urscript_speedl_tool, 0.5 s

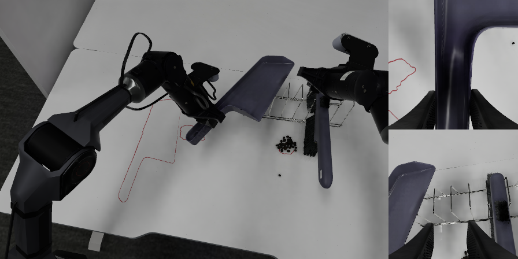R 295 573 445, -5 77 64, 94 26 -23, 31. L 34 663 398, 44 90 -2, 69 -35 -64, 30. Camera 822, 0 87 49, 100 0 0

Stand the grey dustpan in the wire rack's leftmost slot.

speedl(in_tool([0.070, -0.158, 0.019, 0.34, 0.16, 0.31]), a=5) # right
rq_move(178) # right
speedl(in_tool([0.036, 0.087, 0.018, -0.74, 0.26, -0.91]), a=5) # left
rq_move(205) # left
